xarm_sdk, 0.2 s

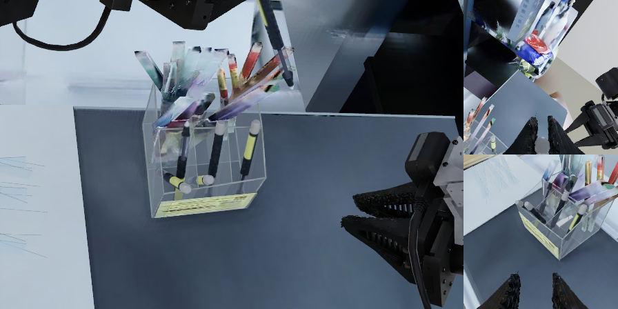R 235 -304 176, 52 67 -53, 80 -61 1, 25. L 345 -171 352, 23 -91 -33, -79 -38 48, 10. Camera -8 -2 717, 47 -29 -83, -14 -96 26
right.set_servo_cartesian([235.3, -304.0, 175.7, 179.1, -57.9, 53.5])
right.set_gripper_position(229)
left.set_servo_cartesian([345.1, -171.0, 352.0, 124.7, -54.2, -15.0])
left.set_gripper_position(92)

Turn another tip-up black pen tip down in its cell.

right.set_servo_cartesian([232.2, -302.3, 168.0, 179.9, -55.7, 52.9])
right.set_gripper_position(231)
left.set_servo_cartesian([344.3, -194.9, 312.4, 152.2, -58.5, -36.0])
left.set_gripper_position(0)
